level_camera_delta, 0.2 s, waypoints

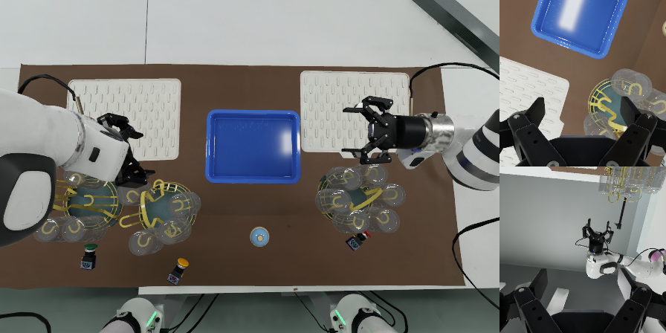R 219 522 144, -100 0 4, -4 9 -100, 87. L -229 547 90, 21 98 5, 34 -2 -94, 88. Camera 856, 2 99 12, 100 -2 0

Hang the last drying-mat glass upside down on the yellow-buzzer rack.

R500500500500500500501 L500484517498504490500
